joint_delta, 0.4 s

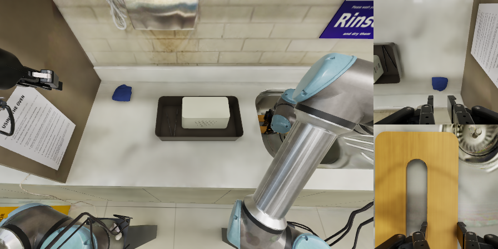R joints 64 -44 110 -157 -90 243, 563 -434 12, -1 0 -100, -100 -2 1, 46. L joints 71 -127 113 -103 -82 -16, 373 358 589, 47 -1 -88, 1 100 0, 24. Camera 77 -1 932, 48 3 -88, 3 -100 -1

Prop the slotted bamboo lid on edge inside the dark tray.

R497475509516500497460 L500500500500500500501
